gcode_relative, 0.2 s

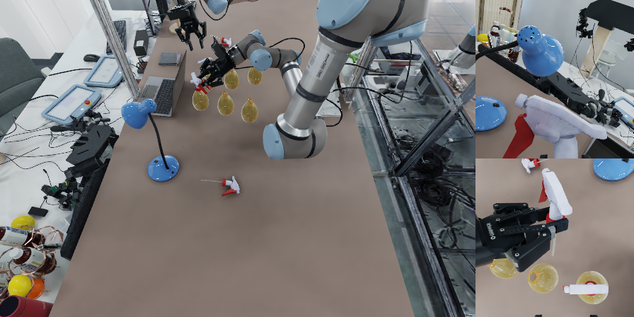R 596 34 333, -22 30 -93, 97 -6 -25, 49. L 575 181 256, 82 33 -47, 50 -81 30, 35. Camera 368 1117 1009, 3 -58 -82, -100 -3 -1

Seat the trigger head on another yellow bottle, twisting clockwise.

T1 G91 G1 X4.8 Y15.1 Z11.7 A-1.9 B1.5 C2.0 S48.6
T2 G91 G1 X1.4 Y-14.6 Z12.2 A5.4 B0.1 C-6.5 S16.0
